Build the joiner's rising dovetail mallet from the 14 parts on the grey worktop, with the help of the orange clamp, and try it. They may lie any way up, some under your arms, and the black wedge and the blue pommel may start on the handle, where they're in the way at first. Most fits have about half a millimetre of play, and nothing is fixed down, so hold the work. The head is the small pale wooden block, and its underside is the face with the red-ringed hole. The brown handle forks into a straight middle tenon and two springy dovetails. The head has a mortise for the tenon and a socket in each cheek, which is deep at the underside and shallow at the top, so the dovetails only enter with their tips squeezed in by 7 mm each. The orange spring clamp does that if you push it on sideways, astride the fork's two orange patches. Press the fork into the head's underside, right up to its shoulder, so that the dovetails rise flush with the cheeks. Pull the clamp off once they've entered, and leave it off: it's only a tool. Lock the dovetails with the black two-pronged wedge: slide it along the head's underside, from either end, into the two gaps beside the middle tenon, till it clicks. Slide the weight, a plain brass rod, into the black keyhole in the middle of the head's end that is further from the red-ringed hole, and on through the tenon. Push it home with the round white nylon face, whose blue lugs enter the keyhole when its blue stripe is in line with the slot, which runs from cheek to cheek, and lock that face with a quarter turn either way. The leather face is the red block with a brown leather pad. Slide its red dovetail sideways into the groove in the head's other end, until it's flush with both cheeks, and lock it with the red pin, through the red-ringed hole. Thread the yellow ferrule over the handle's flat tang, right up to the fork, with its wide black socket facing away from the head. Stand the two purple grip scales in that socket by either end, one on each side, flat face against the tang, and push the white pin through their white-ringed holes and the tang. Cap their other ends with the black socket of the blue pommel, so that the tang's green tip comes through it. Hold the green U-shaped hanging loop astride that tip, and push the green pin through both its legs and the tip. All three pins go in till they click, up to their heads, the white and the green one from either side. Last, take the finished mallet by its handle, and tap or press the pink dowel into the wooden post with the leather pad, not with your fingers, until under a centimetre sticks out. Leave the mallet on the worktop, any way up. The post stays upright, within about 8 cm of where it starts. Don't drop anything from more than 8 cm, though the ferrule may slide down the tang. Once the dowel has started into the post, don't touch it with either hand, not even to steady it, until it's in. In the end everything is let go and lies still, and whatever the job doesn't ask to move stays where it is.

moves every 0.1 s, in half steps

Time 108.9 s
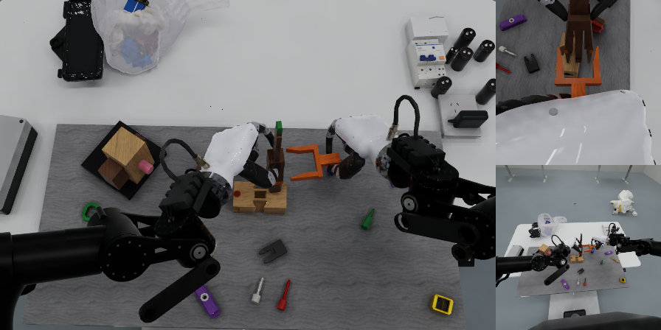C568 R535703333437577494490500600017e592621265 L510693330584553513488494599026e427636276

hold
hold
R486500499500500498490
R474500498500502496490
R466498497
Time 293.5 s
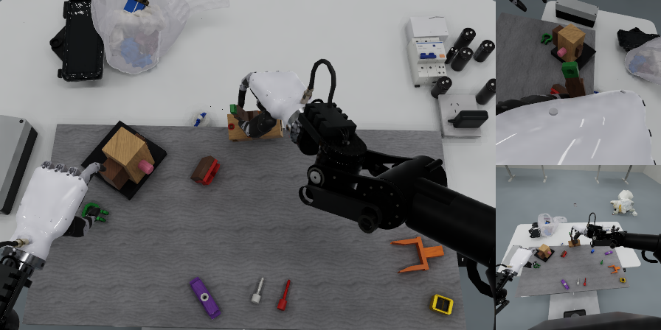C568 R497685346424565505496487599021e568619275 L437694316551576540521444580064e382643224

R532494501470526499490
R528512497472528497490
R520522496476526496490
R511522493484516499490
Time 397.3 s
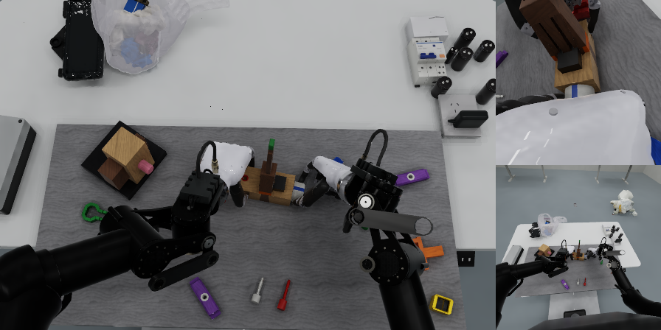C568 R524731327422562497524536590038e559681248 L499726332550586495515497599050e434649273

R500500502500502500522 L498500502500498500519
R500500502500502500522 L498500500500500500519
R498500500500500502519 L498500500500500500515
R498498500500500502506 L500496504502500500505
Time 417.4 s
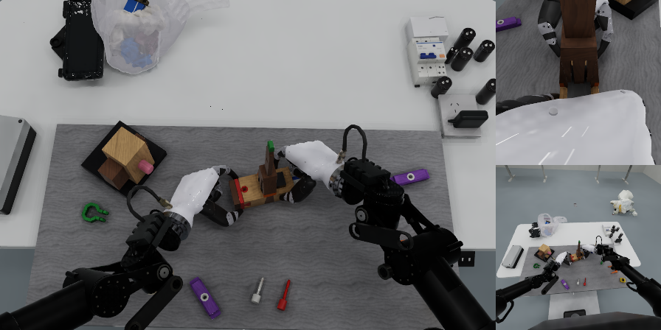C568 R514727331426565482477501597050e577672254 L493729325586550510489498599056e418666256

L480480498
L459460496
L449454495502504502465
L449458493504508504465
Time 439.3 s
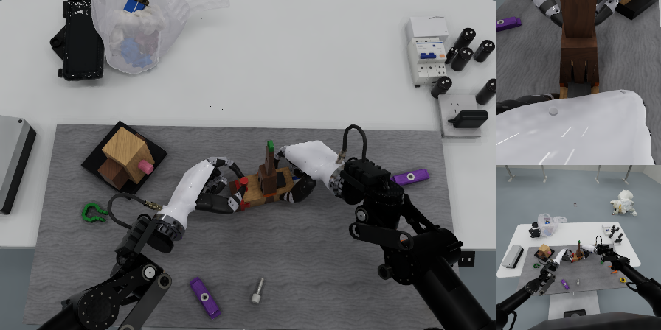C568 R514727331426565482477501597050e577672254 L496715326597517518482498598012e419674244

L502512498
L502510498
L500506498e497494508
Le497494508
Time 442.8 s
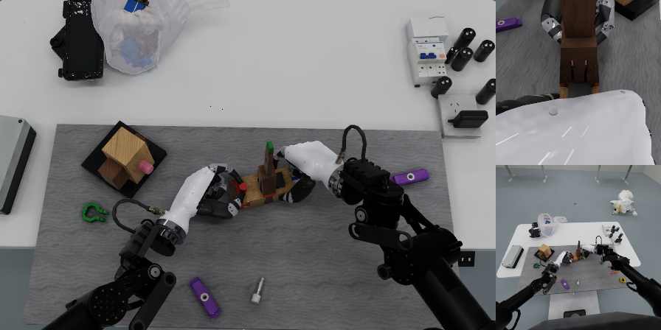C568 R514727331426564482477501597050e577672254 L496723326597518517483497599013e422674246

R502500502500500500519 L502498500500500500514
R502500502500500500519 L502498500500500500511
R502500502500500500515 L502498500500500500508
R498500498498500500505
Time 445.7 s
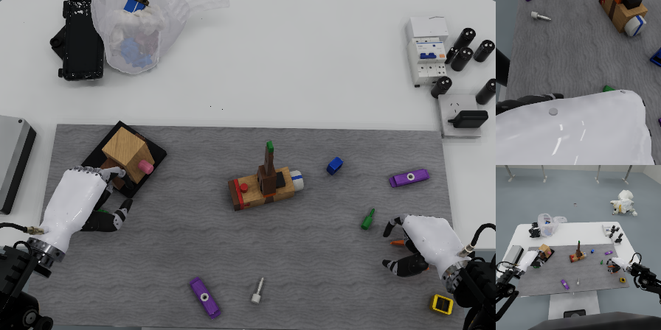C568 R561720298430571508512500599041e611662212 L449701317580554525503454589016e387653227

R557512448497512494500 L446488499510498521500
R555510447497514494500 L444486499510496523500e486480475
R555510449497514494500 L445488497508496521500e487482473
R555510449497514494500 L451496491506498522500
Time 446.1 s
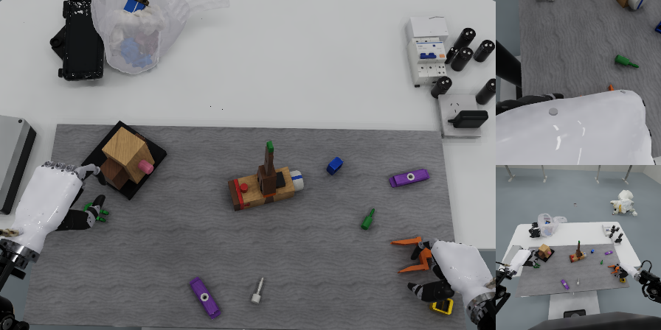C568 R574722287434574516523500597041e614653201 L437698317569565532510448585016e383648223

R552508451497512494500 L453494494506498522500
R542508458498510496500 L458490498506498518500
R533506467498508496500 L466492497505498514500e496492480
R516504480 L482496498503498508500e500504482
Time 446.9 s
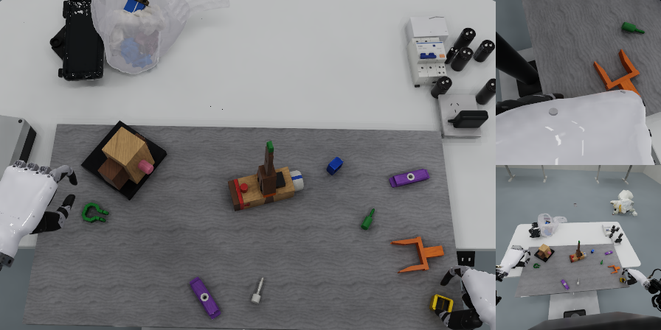C568 R584724277438576521533500595041e616643194 L426695317556573538517444581016e381643218

R513502489 L484496499501500506500
R511502491500502498500 L486496499501498506500e502506484
R511502491 L488498497501498506500e502510482
R511500491500504498500 L495510490498500502500
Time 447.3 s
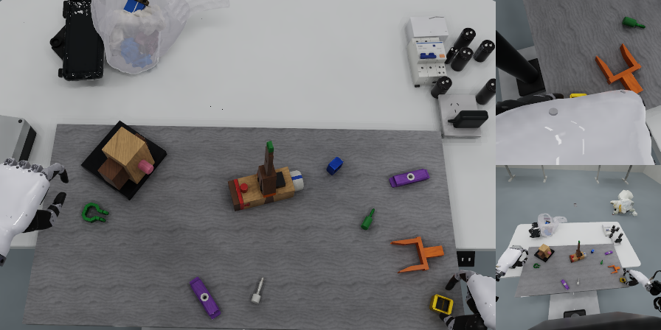C568 R586724275439576522534500594041e616642193 L423694317553575540519444581016e381643217

R509500491 L493504495500500504500
R507500493 L492498499
R504500498 L496500498
hold
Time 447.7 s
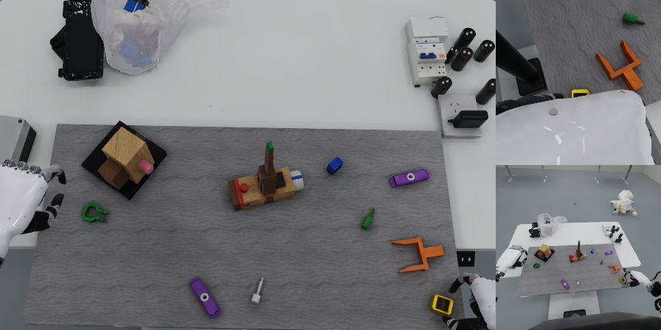C568 R587724274440576523535500594041e616641192 L422694317551576540520444581016e381643216

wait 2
R502518500
R502530500
R500532500
R500518500
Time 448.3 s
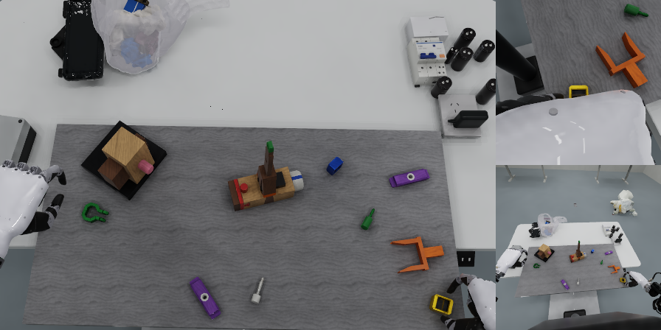C568 R588729274440577523535500594041e615645192 L422694316551576540520444581016e381643216

R498516498
R498516498
R498518500
R498516500
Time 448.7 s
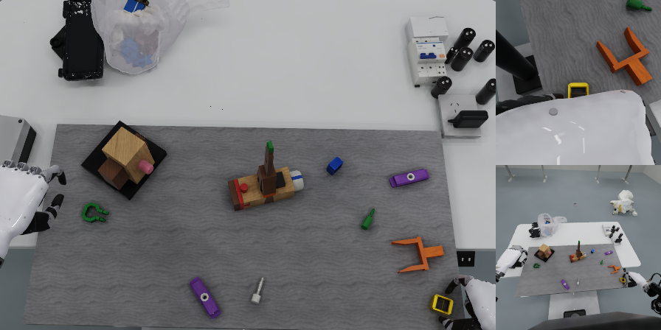C568 R588732275440577523535500594040e614647192 L422694316551576540520444581016e381643216

R498512498
R498512498500502500500
R498514498
R498508498500500500461
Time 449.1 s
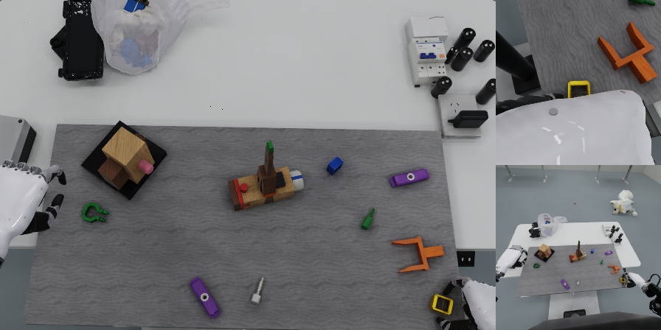C568 R588734274440577523536500593040e613649192 L422694316551576540520444581016e381643216

R498502500500500500461
R498500500500500500477
R498502500500500500477
R498502498500500500477
hold
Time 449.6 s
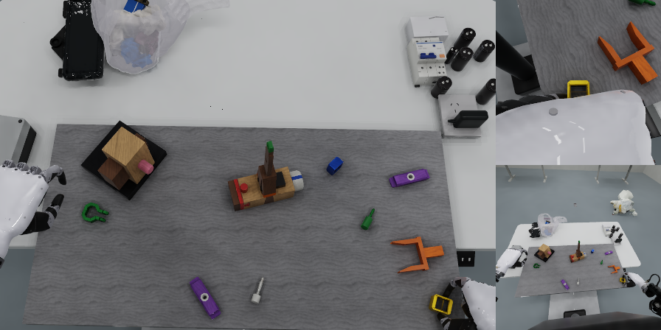C568 R588734274440577523536499593027e613649192 L422694316551576540520444581016e381643216

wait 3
R500470500
R500442500
R482428520500492500490
R461430534498484502490
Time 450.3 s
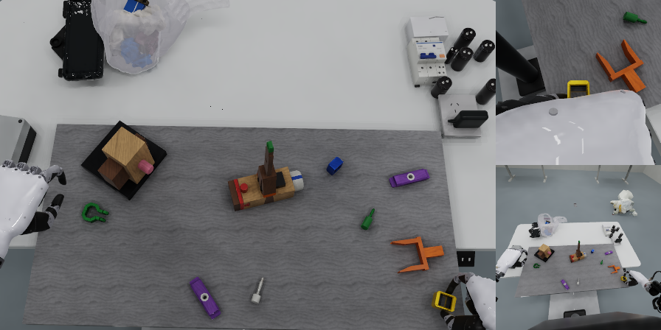C568 R585724276439576521534501594027e616643194 L422694316551576540520444581016e381643216

R441428554503478506490
R432428563503476506490
R426428567505476506490
R424430565505476508490
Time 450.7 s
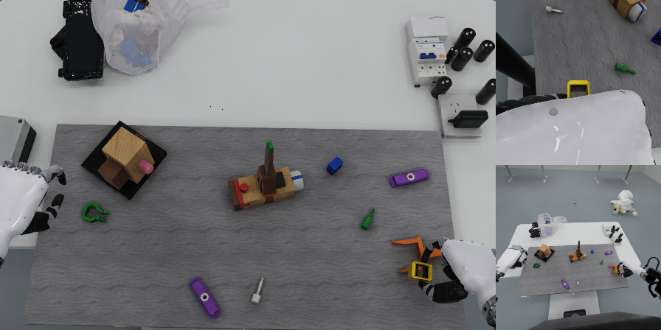C568 R571710287433573510518502598027e618644204 L422694316551576540520444581016e381643216

R422430566505476508490e501524572
R420430566507476505490e496526583
R422432566506478503490
R418432566505478506490
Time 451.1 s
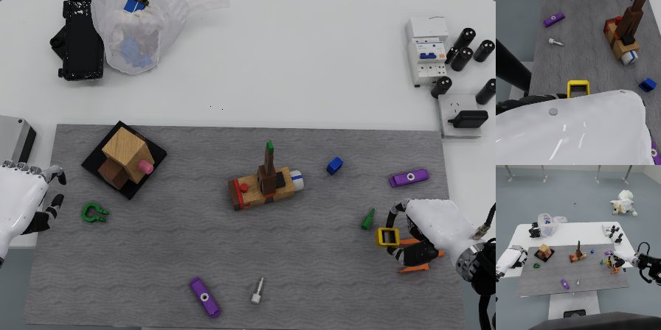C568 R555698299429571500501501600027e616650220 L422694316551576540520444581016e381643216

R416430566504478504490
R416430564504480502490e468502609
R413430562504482502490e470462613
R417432562506484497490
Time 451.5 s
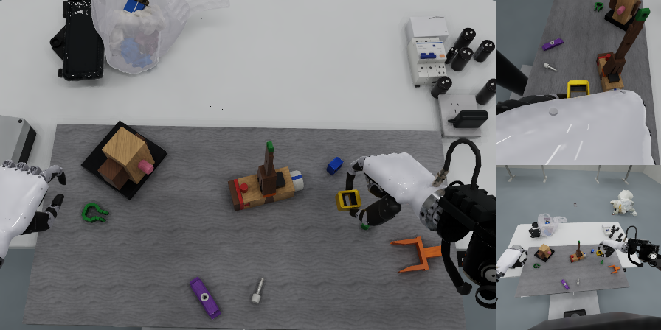C568 R537685311429570491488500599027e609649242 L422694316551576540520444581016e381643216

R419432560506486495490
R417432560503486494490
R428442551503490494490
R437452540503492494490
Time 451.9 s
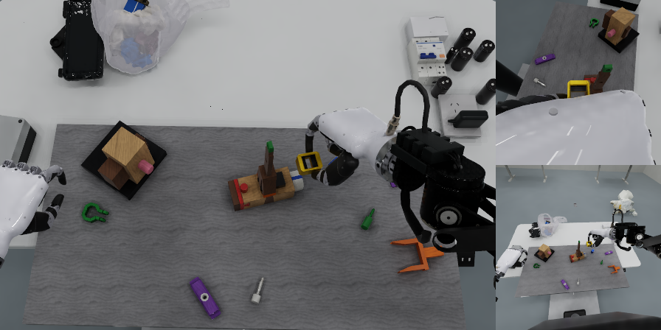C568 R522674322432572486480500598027e600634259 L422694316551576540520444581016e381643216

R447460533503496494490
R462472524504496496490e465446529
R470480521501498494490
R470484521499500494490
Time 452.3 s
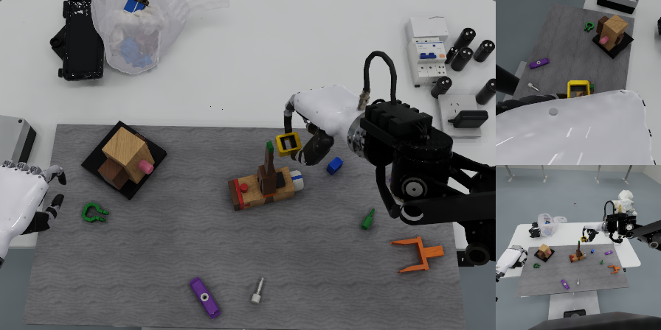C568 R514669327435575486478500598027e592625266 L422694316551576540520444581016e381643216

R465486517502498496490
R473490513e471464513
R483492508e478460506
R493498509502498498490
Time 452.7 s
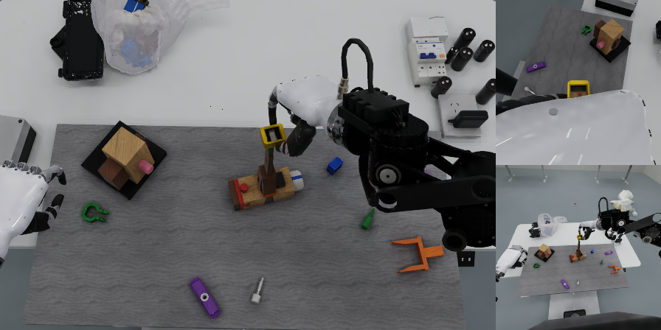C568 R510668329437576486477499597027e587619268 L422694316551576540520444581016e381643216

R496508504
R496514502
R496516502e490476501
R496514502e488468499
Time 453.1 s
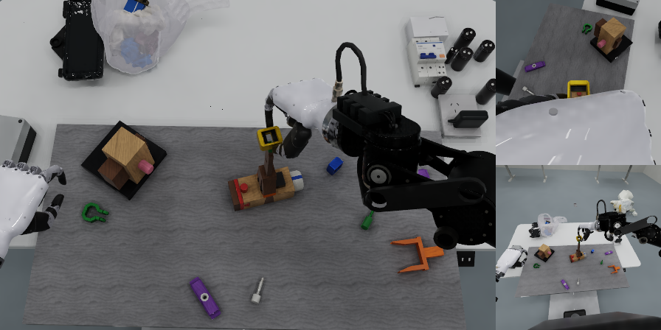C568 R509671329437576485477500597027e586618268 L422694316551576540520444581016e381643216

R498508504
R498504502
hold
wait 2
R502512500
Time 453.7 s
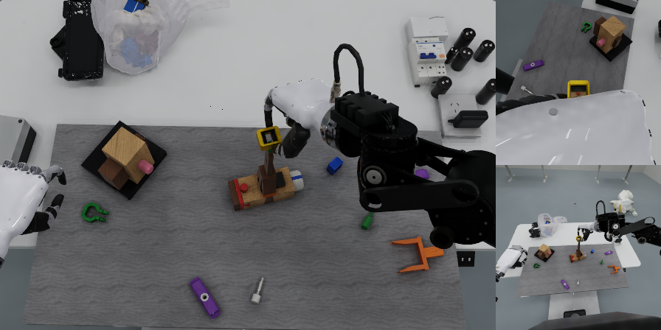C568 R509672330437577486477499597027e585616269 L422694316551576540520444581016e381643216

R504524500500502500490
R504532498
R500532498e492490501
R498530496e488484503
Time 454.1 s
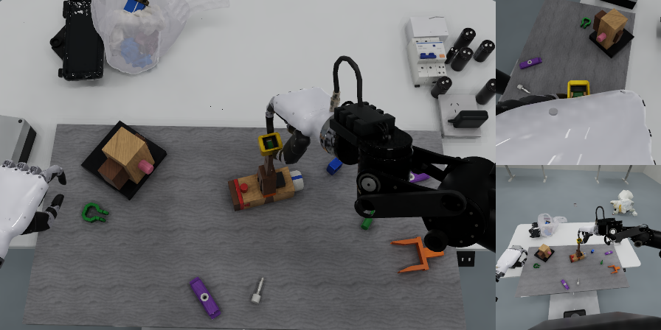C568 R509678330437576486478499598027e585617269 L422694316551576540520444581016e381643216

R500522498
R498518498
R498512498
R498510498e492488501
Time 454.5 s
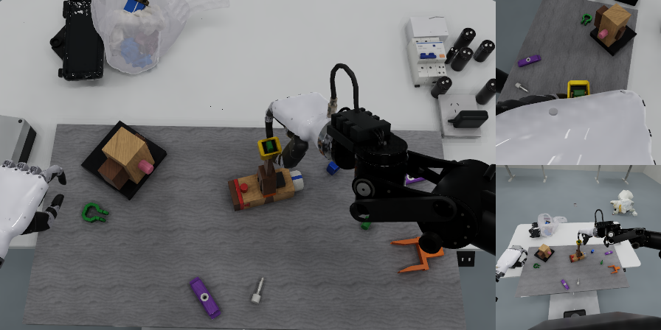C568 R509682330437577486478500598027e584616269 L422694316551576540520444581016e381643216

R500512500e490484501
R500508502
R500508500
R498510500
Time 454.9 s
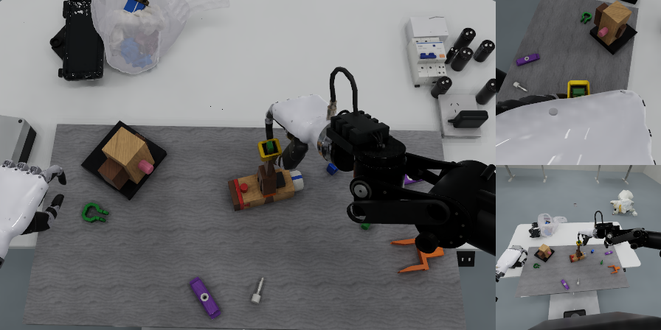C568 R509684330437577486478499598027e582615269 L422694316551576540520444581016e381643216

R498510498
R498504498e492490501
Re494488501
hold
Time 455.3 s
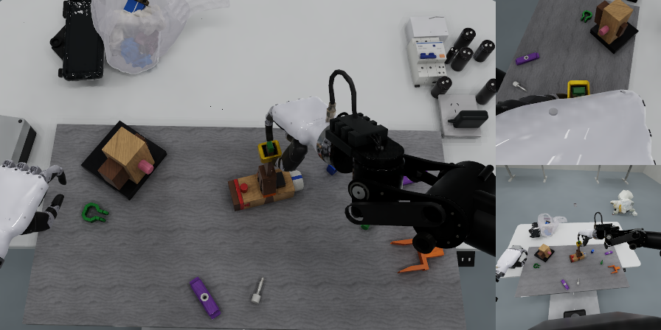C568 R509685330437577486478499598027e582614270 L422694316551576540520444581016e381643216

hold
hold
R500518500
R500538500
R502550500
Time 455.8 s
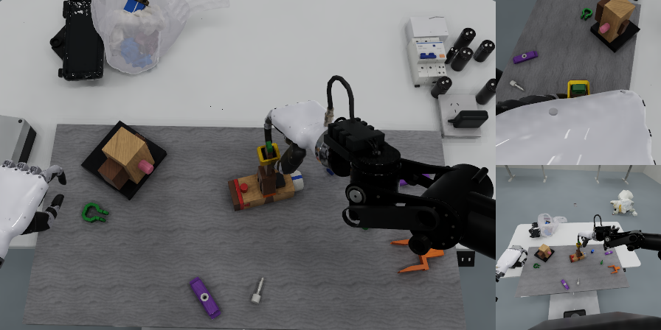C568 R509689330437577486478499597027e581616270 L422694316551576540520444581016e381643216

R502550500
R502550500e483514510
R502546500500502498490e483512508
R500528500
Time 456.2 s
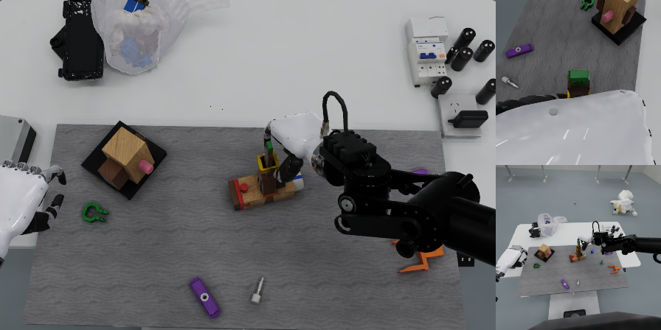C568 R509698330437577487478499598027e579620272 L422694316551576540520444581016e381643216

R500522500
R502524500
R502524500
R502520500
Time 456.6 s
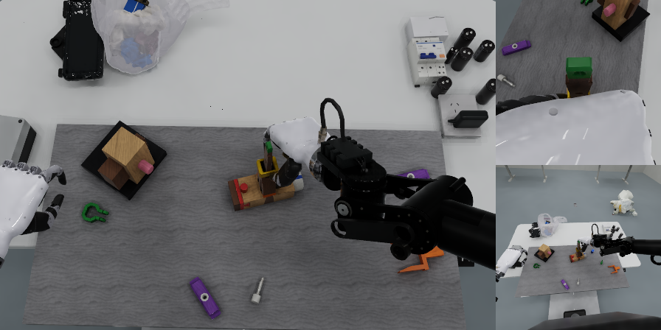C568 R509702330438577487478499598027e578622272 L422694316551576540520444581016e381643216

R500514500
R502514500
R502512500
R504514498498500498490e492498503
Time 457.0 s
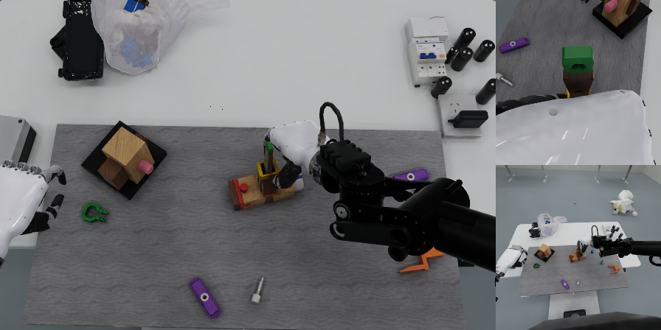C568 R509704330437577487479499598027e577623273 L422694316551576540520444581016e381643216

R504512498e492496503
R504510496
R503510494
R503510494
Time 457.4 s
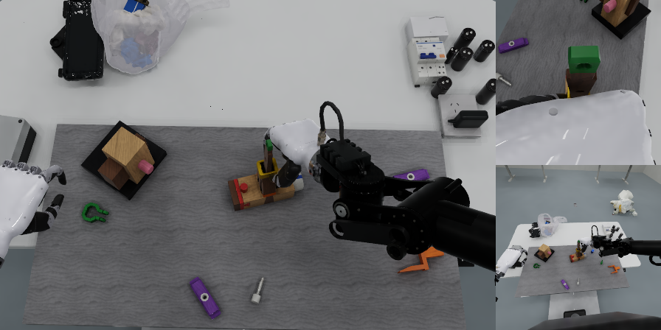C568 R509704330437577487479499598027e577623273 L422694316551576540520444581016e381643216

R503510494
R503510494
R503510494
R503510494
R503510494
R503510494
R503510494
R503510494
R503510494
R503510494
R504508496498500498514 L529506505494504499482
R502504498498500498511 L557512509490506497482
R500500500500500500509 L574508515489508495500
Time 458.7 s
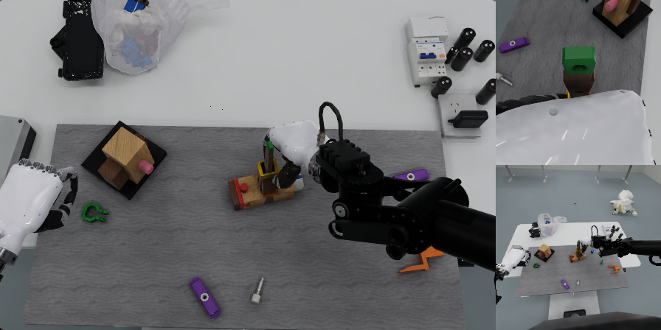C568 R509705330438577486478500598029e577623273 L429697317553578534522449583000e382645219

L551502513494506497500
L551502513494504497500
L563510512488506497500
L578508513487508495500
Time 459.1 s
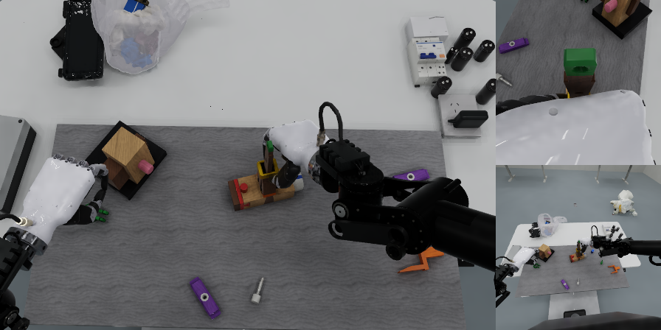C568 R509705330437577487478499598029e577623273 L440699319555580525524456586000e385650224

L553500513494504497500
R510484503 L555502511492504497500
R518470504 L565508512488506497500
R523462506 L578506515487506495500
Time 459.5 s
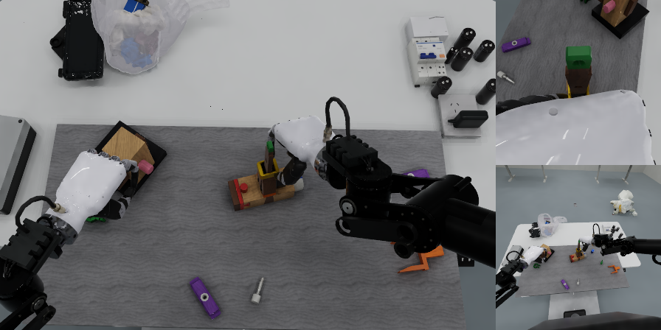C568 R512701330438577487478499598029e579620272 L452701320557581517526463589000e389655230

R514474505 L551502513494504497500
R516474504 L553502511492504499500
R522468500502500500500 L563510510488504499500
R528462503 L580506513488506497500
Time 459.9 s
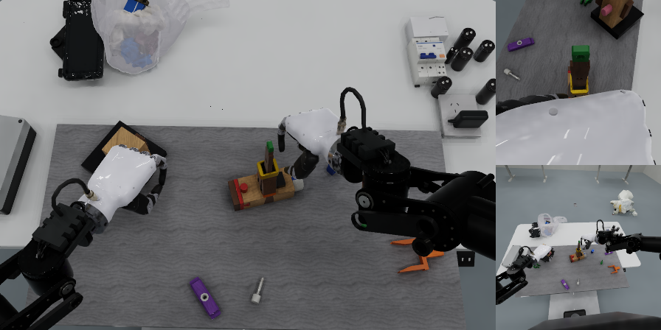C568 R516695331438577488478498598029e583617270 L463704322558581508528470591000e395659238

R518474502 L553502511492504499500
R536486495510502499500 L555500511492502499500
R555494483518502496500 L563510510486502501500
R570498479520506496500 L579508511486506499500
